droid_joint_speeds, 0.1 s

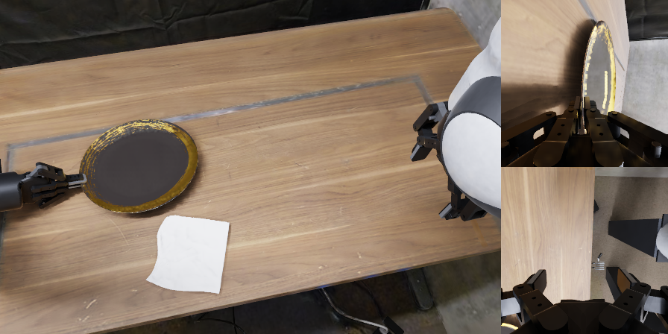R joints 1 -41 1 -153 1 113 45, 332 -240 305, 1 0 -100, -100 -2 -1, 85. L joints 23 50 7 -94 -69 98 10, 614 341 41, 23 -89 -39, 13 -37 92, 3. Camera 117 64 797, 51 -11 -85, -21 -98 0

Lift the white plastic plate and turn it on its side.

[0.06, 0.21, -0.22, 0.13, 0.20, 0.00, -0.18, 0.00, -0.15, -0.35, 0.06, -0.27, 0.13, 0.05, -0.37, 1.00]
